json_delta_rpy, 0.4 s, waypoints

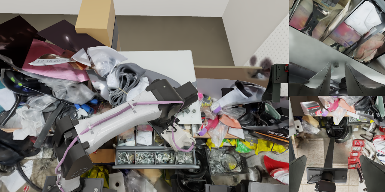R 273 -347 1467, 49 2 -87, 4 -100 -1, 87. L 241 23 1310, 4 -1 -100, -68 74 -4, 21. Camera -8 46 1953, 47 2 -88, 5 -100 1

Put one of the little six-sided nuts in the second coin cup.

{"right": {"position": {"x": 0.1, "y": 0.1, "z": 0.2}, "rotation": {"roll": 0.0, "pitch": -0.1, "yaw": 0.0}}, "left": {"position": {"x": 0.0, "y": -2.2, "z": -2.0}, "rotation": {"roll": -0.5, "pitch": 0.1, "yaw": 0.5}, "grip": 0.09}}
